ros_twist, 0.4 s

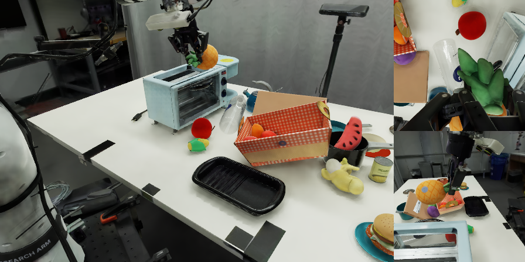R 546 271 296, 26 6 -96, -47 88 -7, 39. Camera 120 -448 505, 44 75 -50, 85 -53 -6

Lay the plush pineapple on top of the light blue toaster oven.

twist: {linear: {x: -0.069, y: 0.255, z: -0.042}, angular: {x: 0.12, y: -0.04, z: -0.14}}
gripper: {position: 0.000}
